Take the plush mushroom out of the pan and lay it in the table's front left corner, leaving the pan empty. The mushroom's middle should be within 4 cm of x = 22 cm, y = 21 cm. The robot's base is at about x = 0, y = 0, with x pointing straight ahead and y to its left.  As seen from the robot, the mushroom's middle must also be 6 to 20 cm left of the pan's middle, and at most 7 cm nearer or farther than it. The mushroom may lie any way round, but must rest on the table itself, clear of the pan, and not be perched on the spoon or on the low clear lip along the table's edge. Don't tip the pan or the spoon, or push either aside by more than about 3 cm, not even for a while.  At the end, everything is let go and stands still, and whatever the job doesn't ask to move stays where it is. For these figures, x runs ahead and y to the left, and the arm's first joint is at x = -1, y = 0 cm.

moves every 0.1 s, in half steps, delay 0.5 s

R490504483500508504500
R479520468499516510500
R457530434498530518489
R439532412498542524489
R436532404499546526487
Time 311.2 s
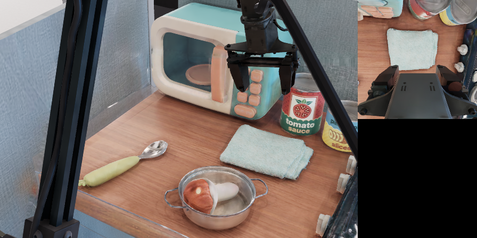C532 R529577395521598505413516546056

R441532410500546524492
R452538428500532518493
R464542443499522512500
R479538468499512508500
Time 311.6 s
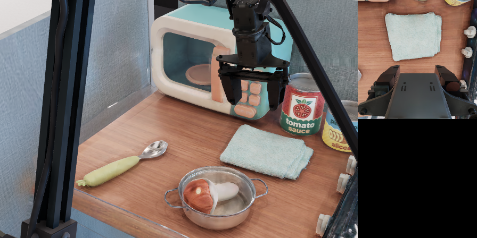C532 R520582382511599500422508562045

R486534481499506506500
R493522493498504504500
R493514493496504504500
R495510494498504504500
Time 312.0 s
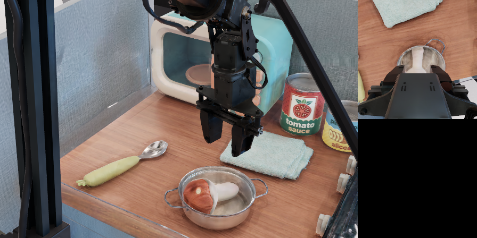C532 R512587370502600500434502575038

R495512494498504504500
R494512497496504504500
R494512497496504504500
R496506496
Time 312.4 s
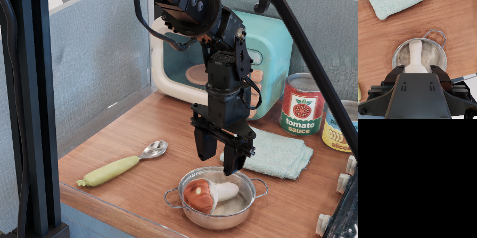C532 R511590368502600500435501576038

R498504498
hold
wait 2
R502516502
R504530502500498500500
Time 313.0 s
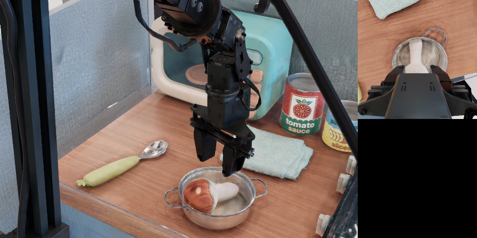C532 R510590368501600500435501576038

R504548500
R502558498
R500554498
R498546496
R500530496
R500522496
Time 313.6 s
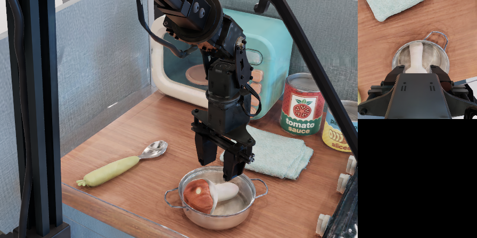C532 R511596369502600502436500577038

R500512500500498500462
R500506500500498500462
R500502498500500502476
R500502498500500502487
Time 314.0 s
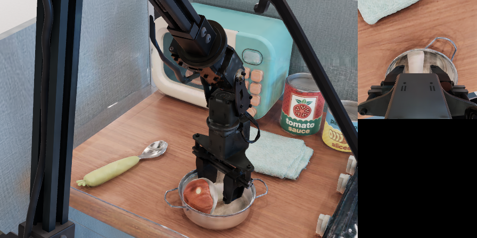C532 R511603369501600501436500577038

R500502498500498500487
R500502500500498500487
R502486504
R505470510
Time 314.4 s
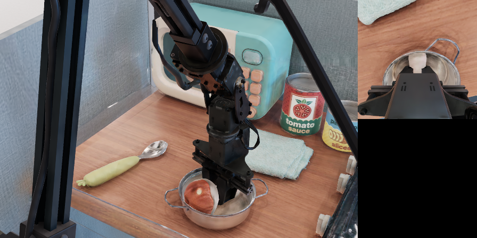C532 R511604369501600501437500577014

R507448511
R507434509
R501430514
R496436519506500495490
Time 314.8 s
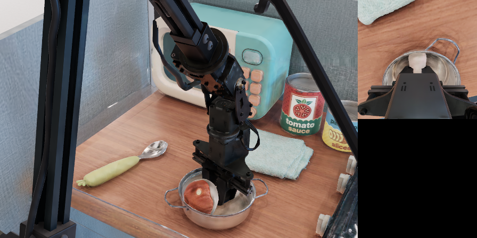C532 R511604369501600501436500577014

R495460515
R501478510
R501488508
R499490508
